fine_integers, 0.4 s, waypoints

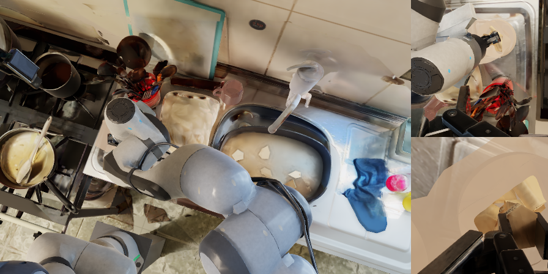R 343 302 225, -7 11 -99, -36 93 12, 23. L 332 434 694, -10 -23 -97, 0 97 -24, 88. Camera 186 -1 1368, 22 7 -97, 30 -95 0
34263,30246,22485,5714,-30386,-1821,2326,33248,43431,69423,-181,-30242,3612,8800

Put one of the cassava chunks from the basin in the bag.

34417,30341,21125,5759,-30603,-1919,44,33269,43494,69442,-271,-30208,3554,8800
